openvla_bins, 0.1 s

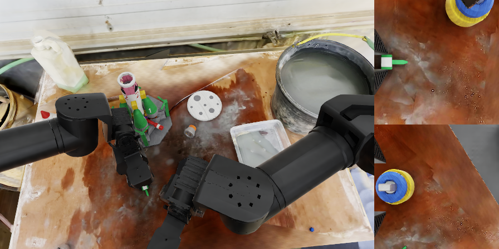R -13 208 644, -3 42 91, -90 -41 16, 61. L -134 176 741, 10 63 77, -92 36 -18, 18. Camera 761, 0 -44 -90

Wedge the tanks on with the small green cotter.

128 128 128 128 128 128 149 128 128 128 128 128 128 1
